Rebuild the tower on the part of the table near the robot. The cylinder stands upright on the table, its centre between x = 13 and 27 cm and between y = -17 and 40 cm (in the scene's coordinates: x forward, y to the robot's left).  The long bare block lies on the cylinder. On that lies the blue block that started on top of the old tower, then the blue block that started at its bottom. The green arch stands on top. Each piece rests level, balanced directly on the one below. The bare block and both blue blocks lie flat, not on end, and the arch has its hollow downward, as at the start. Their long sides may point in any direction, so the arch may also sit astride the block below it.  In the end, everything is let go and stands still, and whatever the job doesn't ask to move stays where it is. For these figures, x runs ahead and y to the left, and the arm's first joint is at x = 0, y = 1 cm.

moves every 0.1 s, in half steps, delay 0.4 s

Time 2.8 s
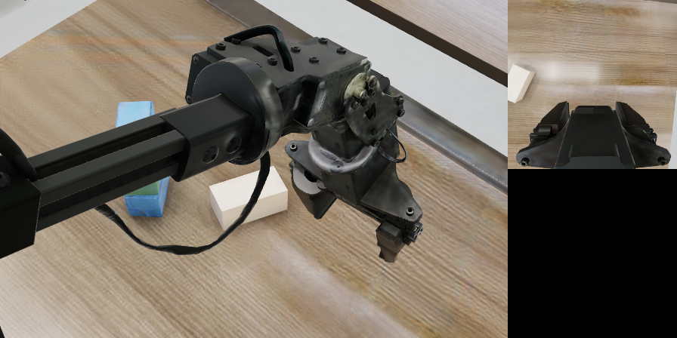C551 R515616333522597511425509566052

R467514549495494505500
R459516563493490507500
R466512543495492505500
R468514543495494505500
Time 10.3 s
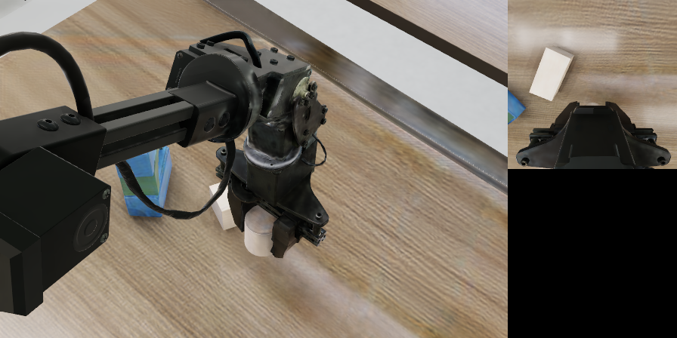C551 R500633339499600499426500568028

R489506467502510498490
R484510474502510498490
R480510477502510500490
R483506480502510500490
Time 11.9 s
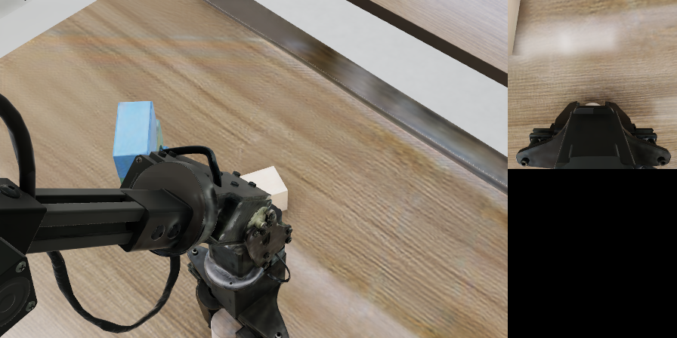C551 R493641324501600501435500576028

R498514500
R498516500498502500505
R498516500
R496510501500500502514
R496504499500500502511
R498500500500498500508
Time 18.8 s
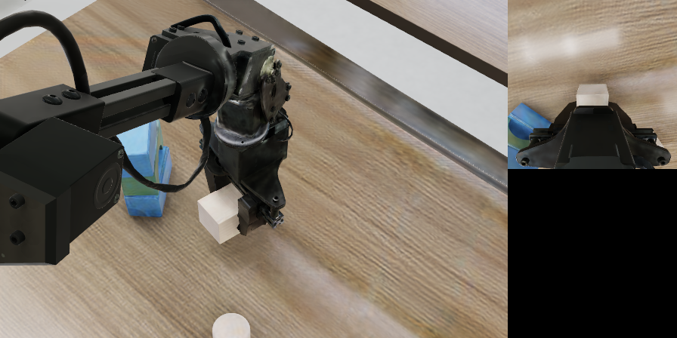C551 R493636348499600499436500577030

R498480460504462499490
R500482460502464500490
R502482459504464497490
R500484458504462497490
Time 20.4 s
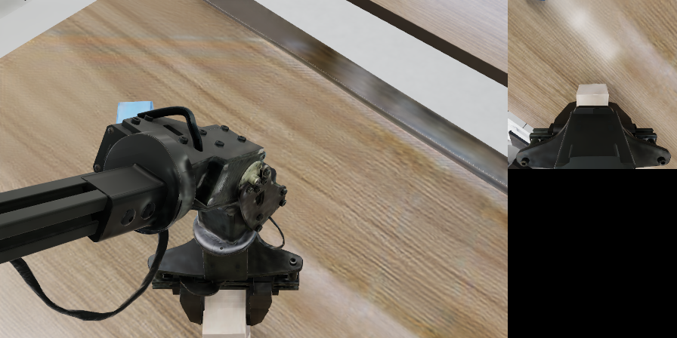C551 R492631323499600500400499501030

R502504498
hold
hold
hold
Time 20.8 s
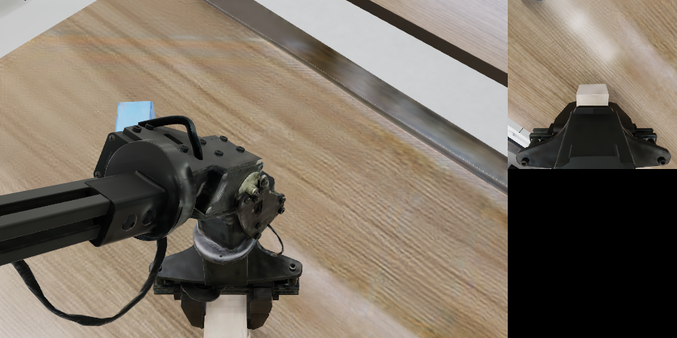C551 R492633323500600501400500501030

R504508499
R506514499
R504516497
R502514498
R500508498500500500514
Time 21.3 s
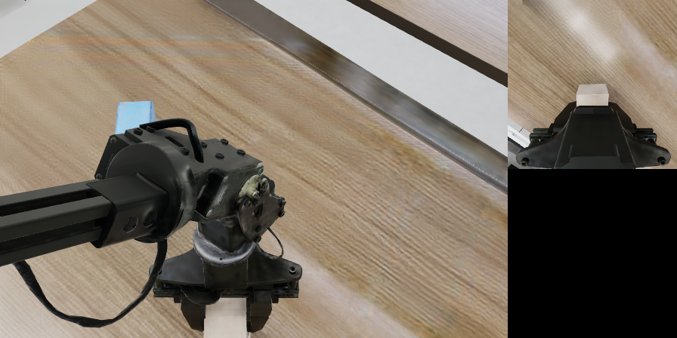C551 R492633323500600501400500501030

R500504498500500500510
R500502500500500500508
hold
hold
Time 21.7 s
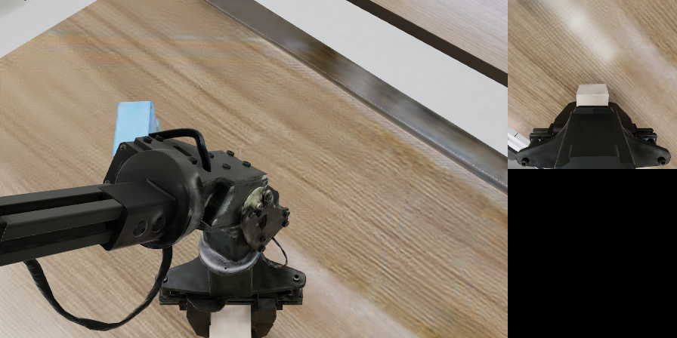C551 R492636323500600501400500501031

hold
R500470502500500500513
R501438504500500500513
R486434530502500500508
R478438560505500495500
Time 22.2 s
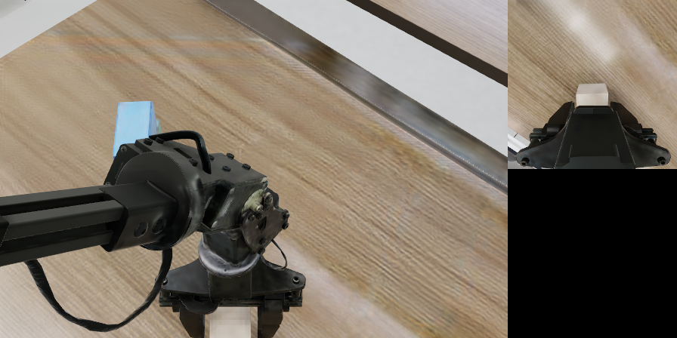C551 R492636323500600501400500501039

R464456570
R460466573
R461474564
R461482562
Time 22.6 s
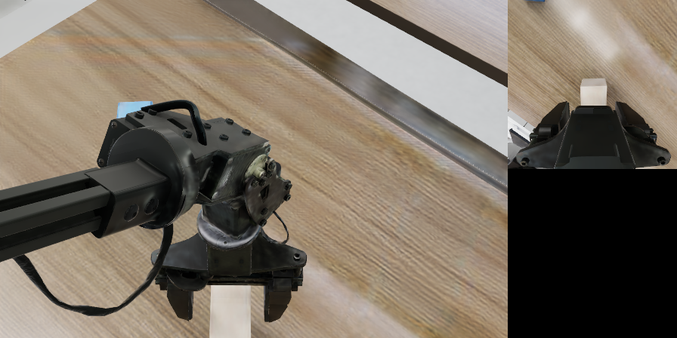C551 R491628324499600500400499501051

R459482567
R461484564
R461488564
R461490562
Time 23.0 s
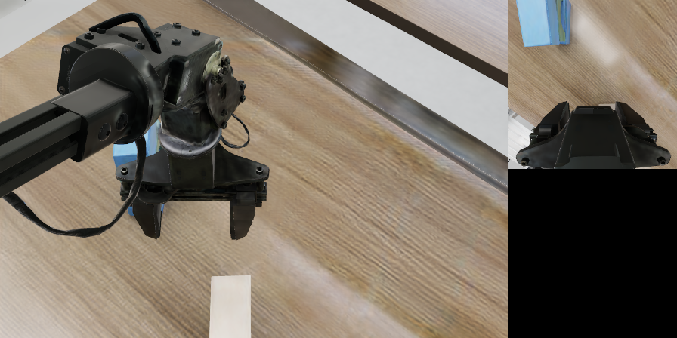C551 R484621338500600502400500501051

R462490558
R471494539
R476498532
R480500529
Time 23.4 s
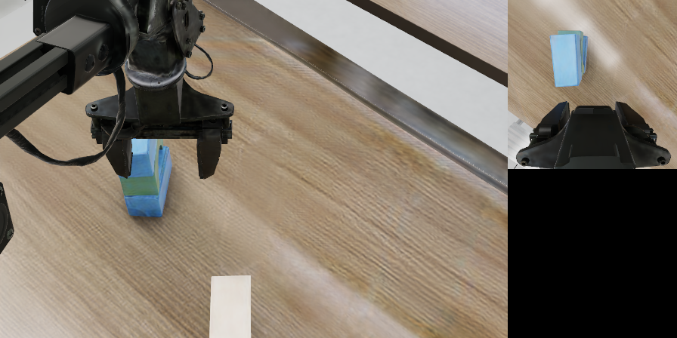C551 R479619349500600502400500500051

R480500529
R481500525
R485500518
R488498512
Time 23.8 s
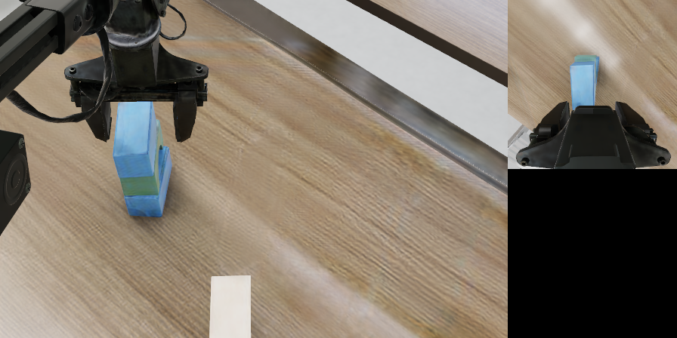C551 R474618357499600502400499499051

R493502505
R494508503
R494512503
R494514503
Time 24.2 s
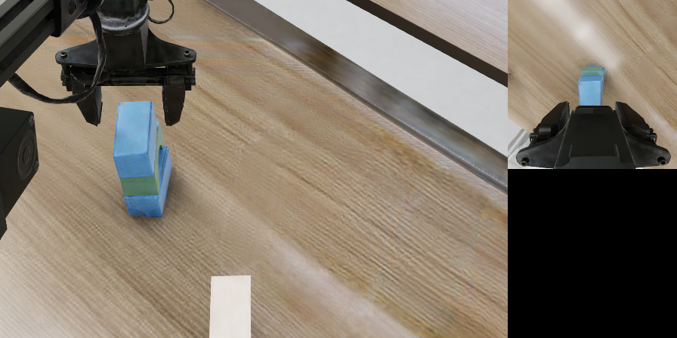C551 R472619361499600501400499499051

R496508503
R496504499
R494500501
R494500501
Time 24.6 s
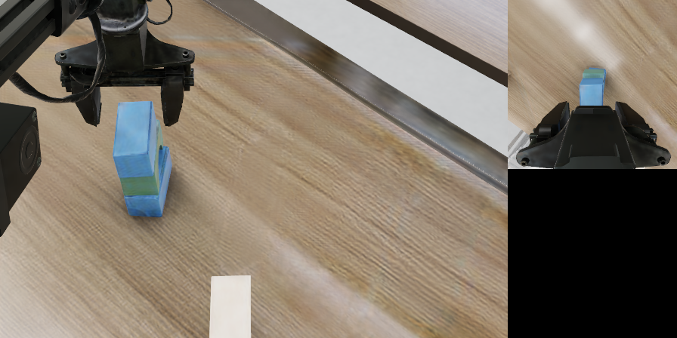C551 R472620362499600502400499499051

R496500501
R496500501
R494500501
hold
hold
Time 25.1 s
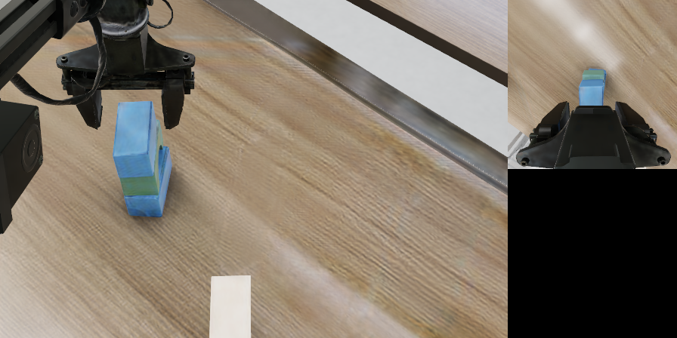C551 R472621362499600501400499499051

hold
hold
R504510499
R510522499
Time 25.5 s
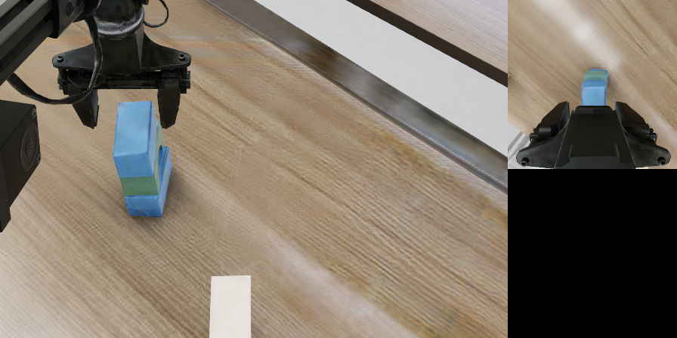C551 R471621362500600501400500499051

R510528497
R510530497
R508528497498500500495
R508526497498500500495
R506520497498500500489
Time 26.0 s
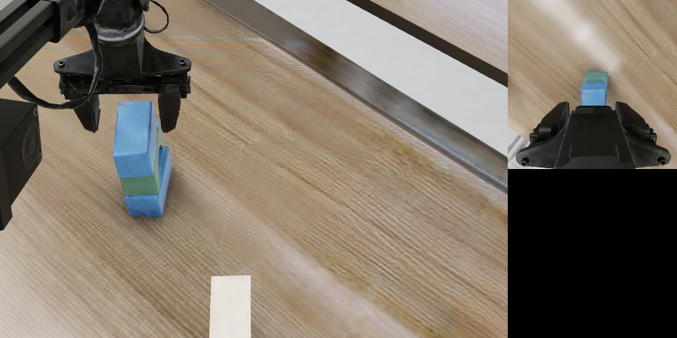C551 R471623362500600502400500499051

R506512497500500500492
R508508497500500500473
R508504497500500500477
R508502499500502500487
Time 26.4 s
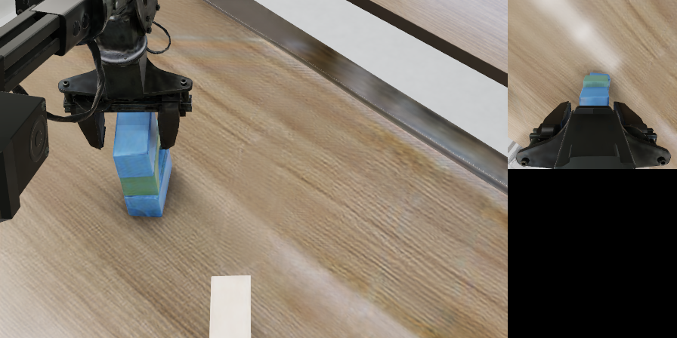C551 R471629362500600501400500499044

R506502499500502502489
R506502499500500502489
R508502499500500500489
R500478500
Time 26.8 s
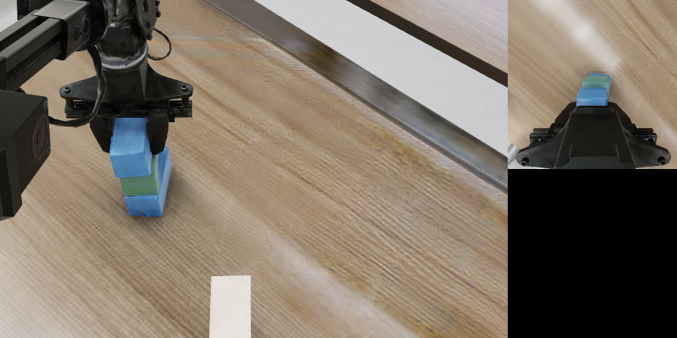C551 R471629362500600502400500499029

R494452503
R509452476
R524462456
R522472458
R526482456
R528486443
R532486443
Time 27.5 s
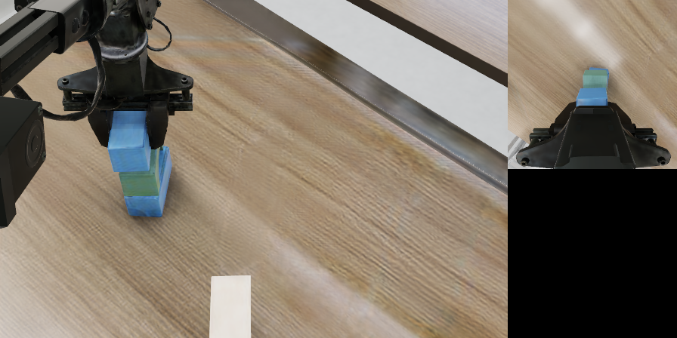C551 R473624358499600500400499499029

R534486442504504499490
R535488438
R532490441
R534492442
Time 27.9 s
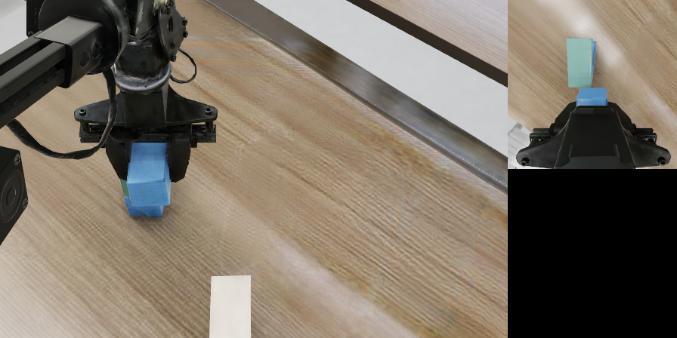C551 R477623349499600499400499499029

R534494440
R532494445
R521492467
R516494473
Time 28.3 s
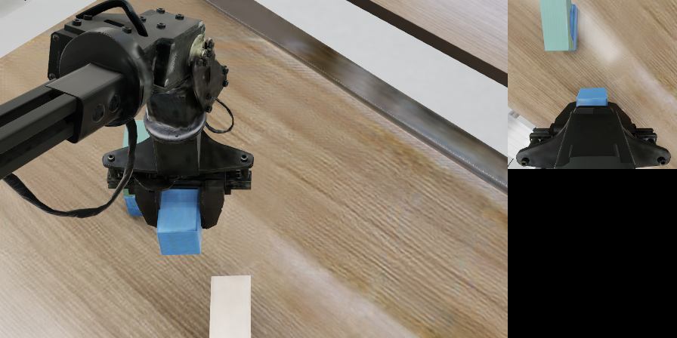C551 R484623337499600500400499500029

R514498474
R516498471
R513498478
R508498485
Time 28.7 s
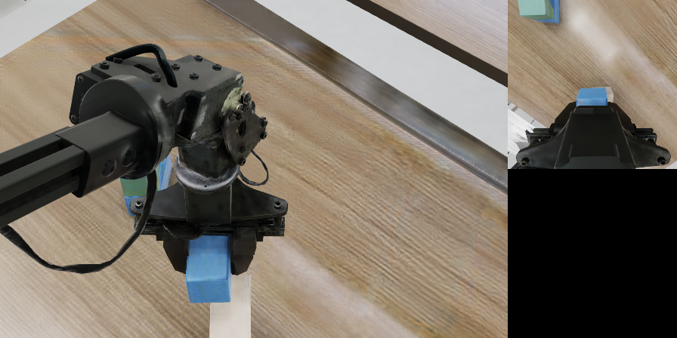C551 R489623328500600500400500501029

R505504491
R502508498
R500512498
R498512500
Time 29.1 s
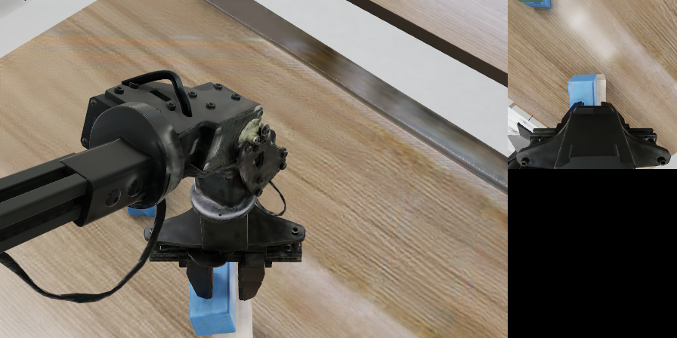C551 R492623323500600500400500501018

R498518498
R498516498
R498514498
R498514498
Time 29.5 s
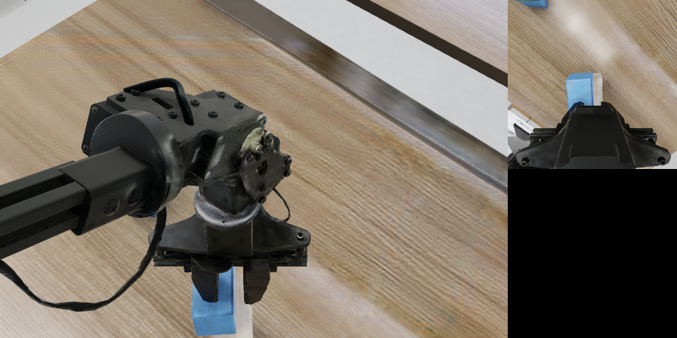C551 R493623323502600502400502501018

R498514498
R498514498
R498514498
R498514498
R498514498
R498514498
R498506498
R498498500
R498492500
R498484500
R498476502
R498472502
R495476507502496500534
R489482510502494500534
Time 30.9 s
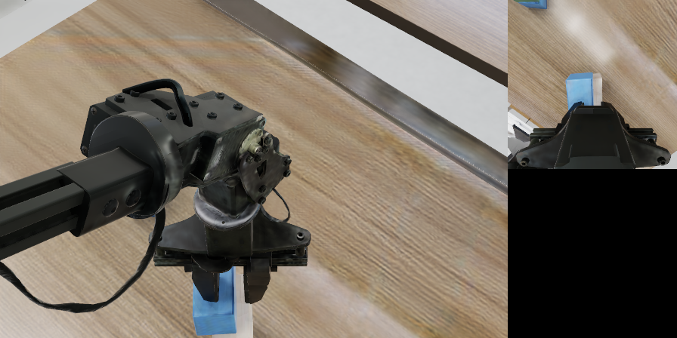C551 R493623323502600502400502501018

R485486510500490500523
R489488510502492500505
R488490512
R488490514
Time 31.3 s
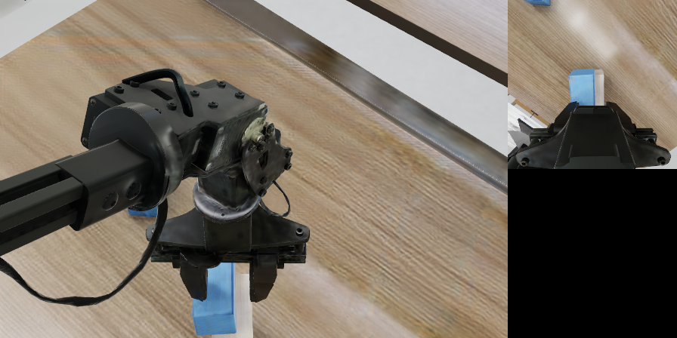C551 R492621322500600500400500501047

R488492514
R493492509
R495492507
R497492507
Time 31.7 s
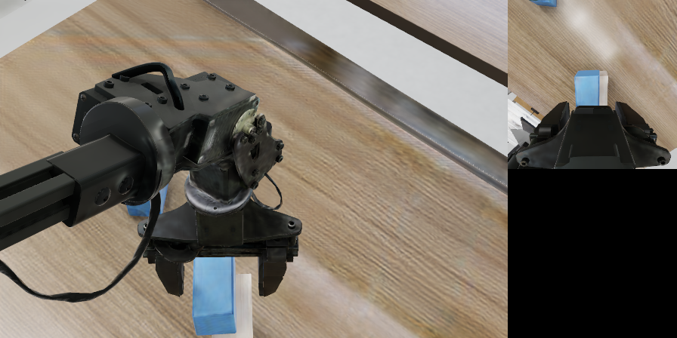C551 R490620323500600500400500498051

R497492507
R497492505
R496494503
R498496502
hold
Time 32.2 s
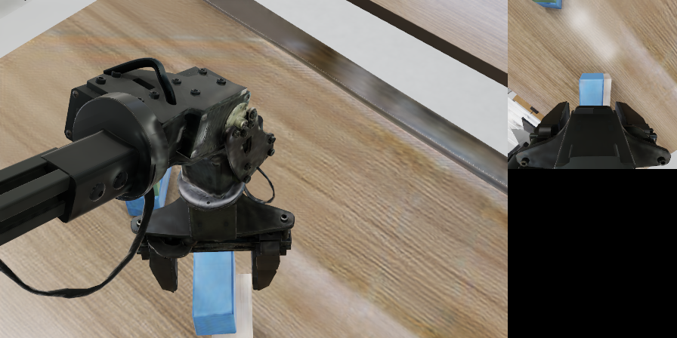C551 R490620324500600500400500496051

hold
hold
hold
R500510500498502500500
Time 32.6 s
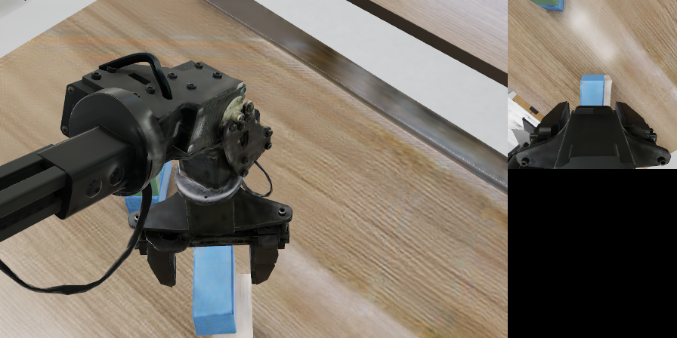C551 R490619325500600500400500496051

R498520502500506500500
R498528502
R498530502
R496534499
R498534498
R497534496496500503495
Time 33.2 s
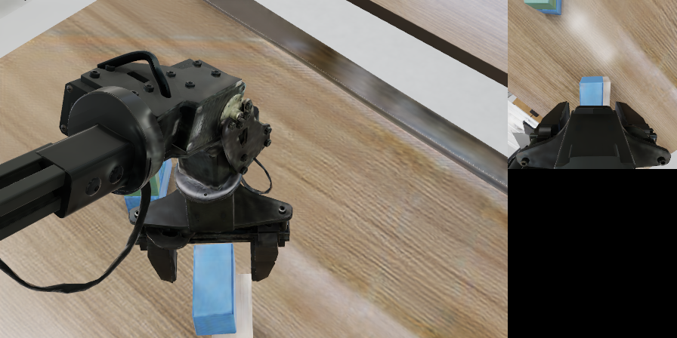C551 R490620325501600502400501498051

R497534496496502503495
R497528496498502500490
R497522496498500500492
R498514498498498502473
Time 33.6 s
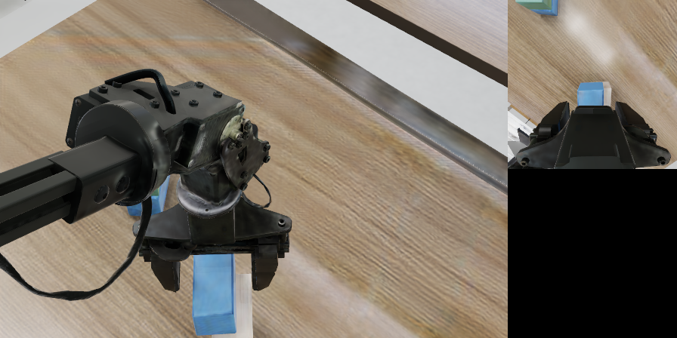C551 R490625326501600502400502498050

R498510498498500502477
R498508498500498500487
R500508498500498500489
R500508498500500500489
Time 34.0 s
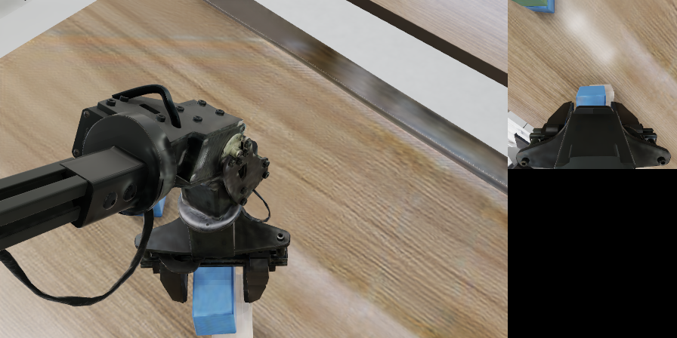C551 R490628326501600501400501499031

R500508498500500500489
R502484498
R504462497
R509462495
R517468491
R518482487502500500490
R520492487
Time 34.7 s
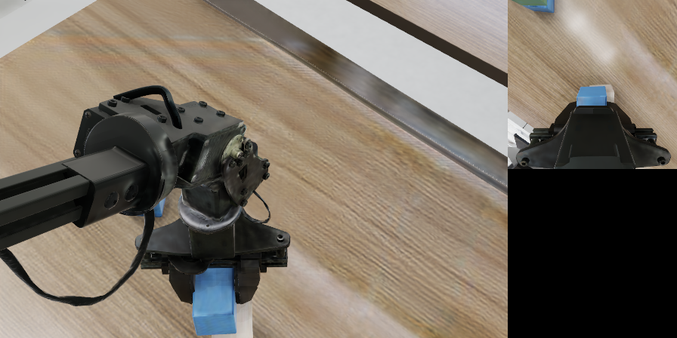C551 R489628325500600500400500499029

R515496490
R510502497
R506506497
R504510499
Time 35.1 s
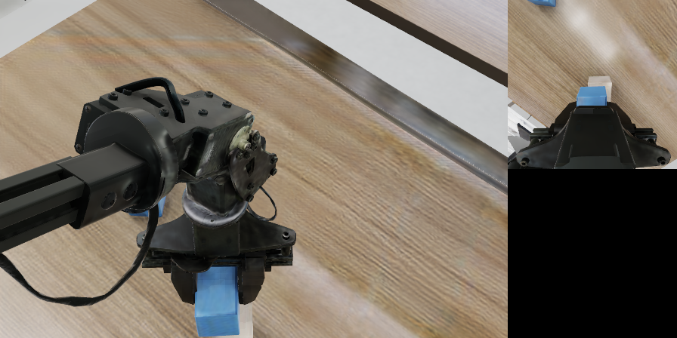C551 R491625323500600500400500499029

R504508497
R502504498
hold
hold
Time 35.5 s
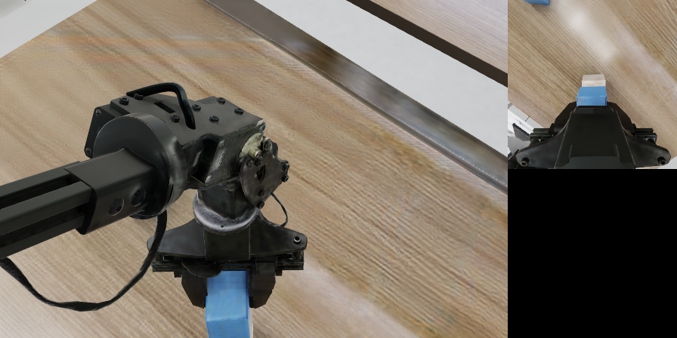C551 R492625323501600501400501499029

hold
hold
hold
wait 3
R498506502
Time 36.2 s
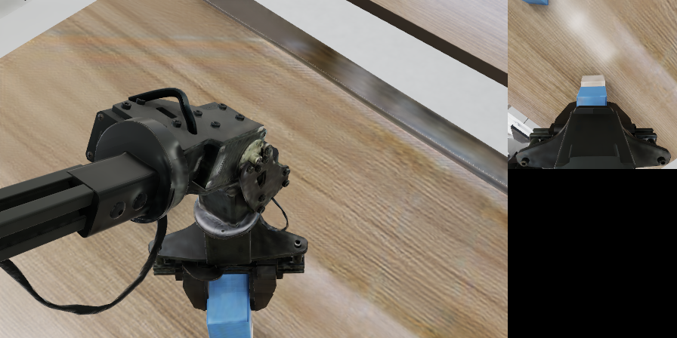C551 R492626323501600501400501499029

R495512507
R495514505
R494512503
R496508503500498500504
R496506503
R496504501498500500514
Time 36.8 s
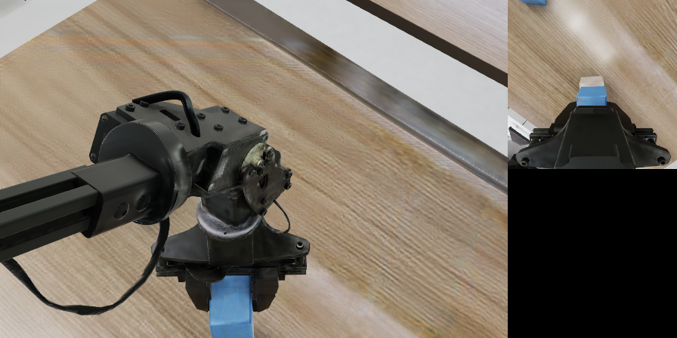C551 R493627323501600502400501499029

R496502503500500500511
R496502501500500500507
hold
hold
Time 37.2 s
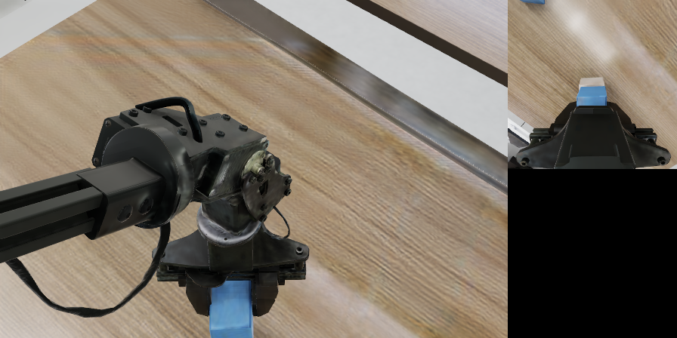C551 R493628323501600501400501499030

R498500502
R497470505500500500513
R495438507500500500513
R484436531500498498508
R480442556
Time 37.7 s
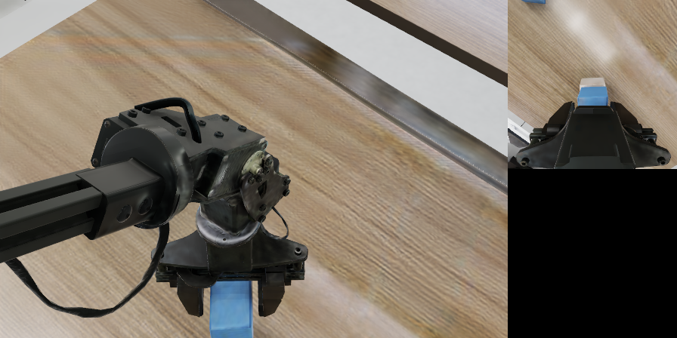C551 R492628323501600501400501499039

R467470567
R464490570
R465502562498498502500
R467508562
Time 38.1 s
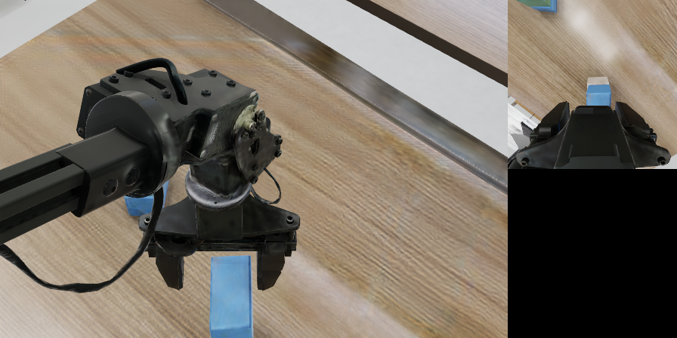C551 R489619328500600501400500499051

R467514563
R468516559
R466520560498500500500
R469520561
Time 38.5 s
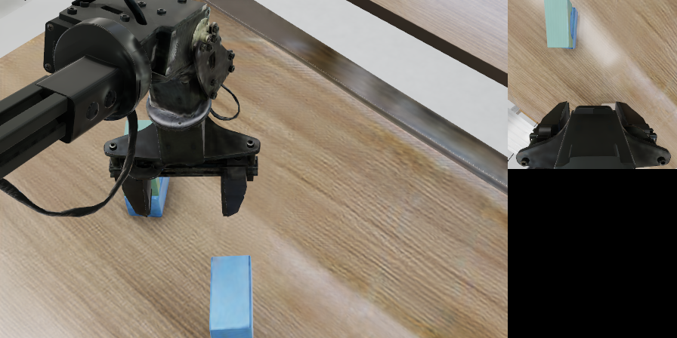C551 R483618340500600502400500499051

R472520557
R481514537
R486514528
R486514526
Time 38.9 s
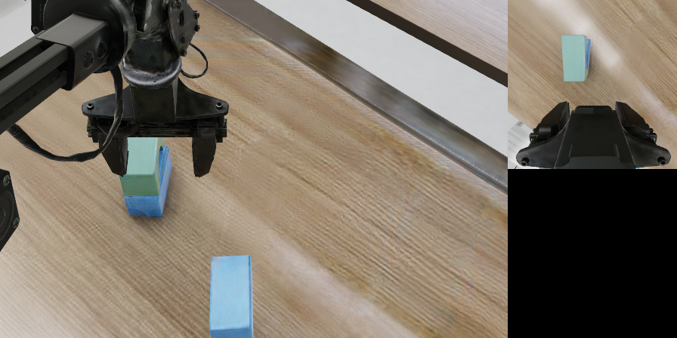C551 R477621352499600501400499500051

R488512526
R489510524
R493506521
R496504515
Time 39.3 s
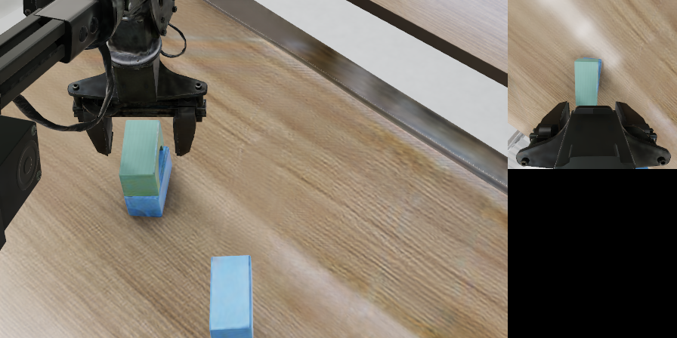C551 R474624358499600500400499499051

R499506508
R501510504
R501514504
R500516502
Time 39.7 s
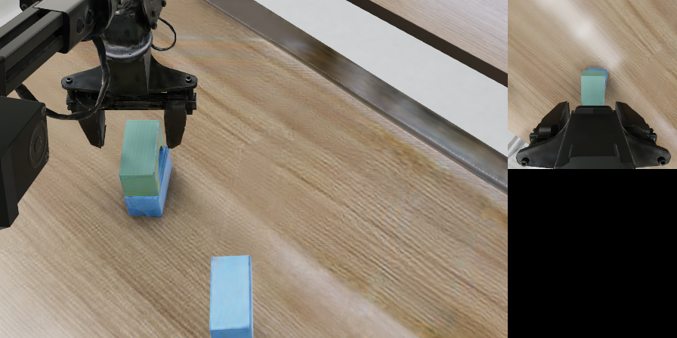C551 R472626361499600500400499499051

R502510500
R502504498
hold
hold
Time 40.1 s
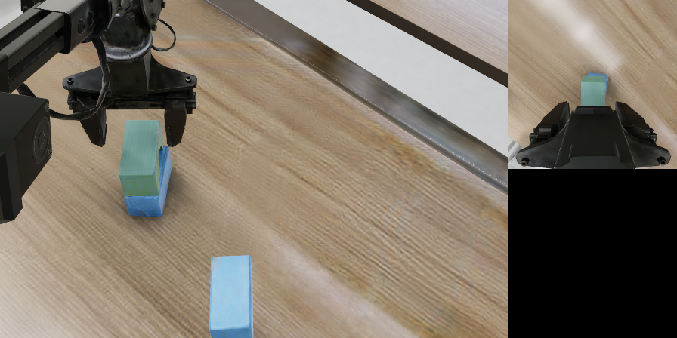C551 R472628362499600502400499499051

hold
R500512500
R500522500
R498528498
R497530496
R498528498498500498495
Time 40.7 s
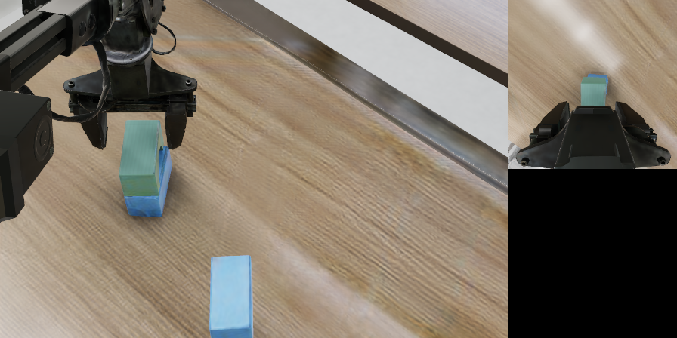C551 R472628362499600502400499499051

R500526498498500498495
R498520498498500500489
R500516498498500500492
R500508500500500500473
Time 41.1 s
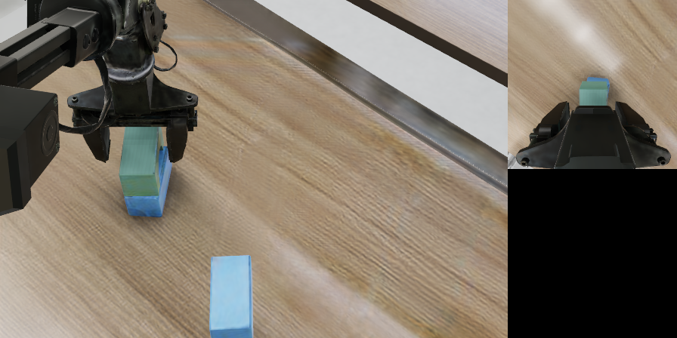C551 R472634362499600502400500500050

R500504500500500500477
R500500498500500500487
R500500498500500500488
R500502500500500500488
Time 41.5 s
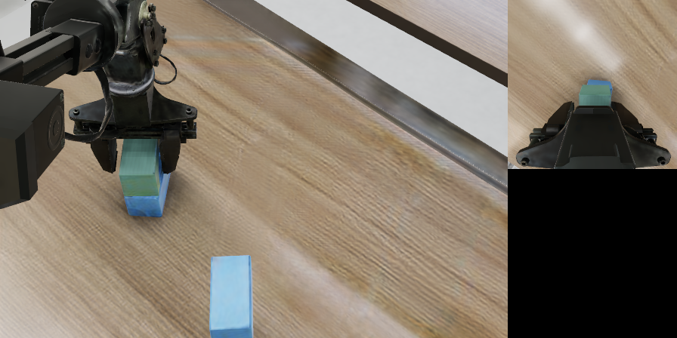C551 R472637362499600502400499500031

R500502500500500500488
R502476502
R507454503
R502454473
R501462449
R500472443
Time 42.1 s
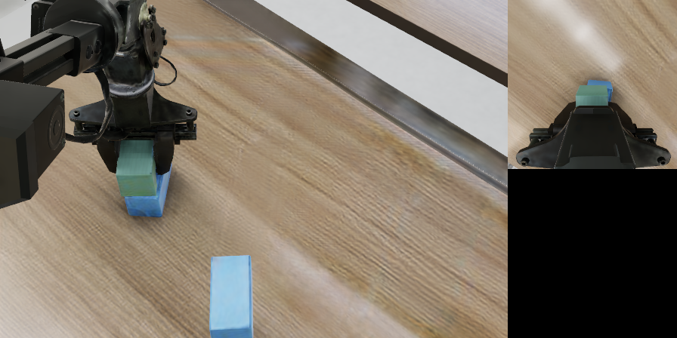C551 R471637362499600501400499500030

R500488443
R501502437
R502508433
R505504451
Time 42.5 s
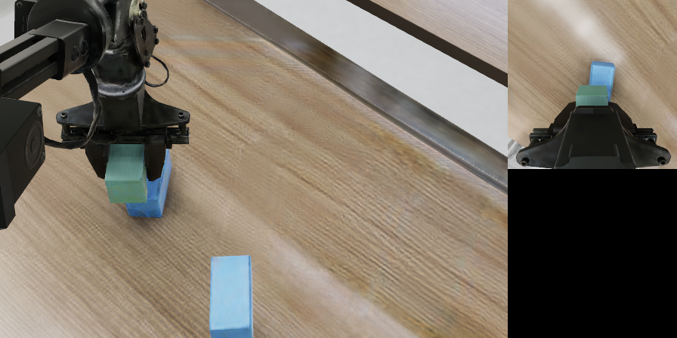C551 R470631354499600499400499499030

R505510467
R504518475
R505520479
R506516483
